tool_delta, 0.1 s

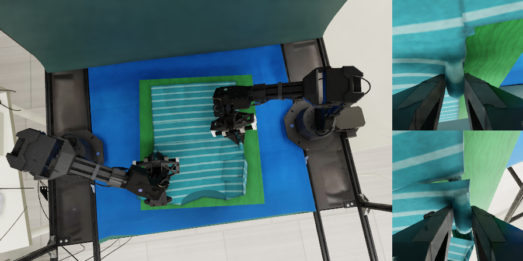R 156 912 141, 41 73 -54, 89 -44 9, 12. L -145 931 90, -18 81 56, -98 -15 -9, 12. Camera 1050, 0 98 19, 100 0 0

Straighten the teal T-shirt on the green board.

R493501491501500499488 L493500491498500501488
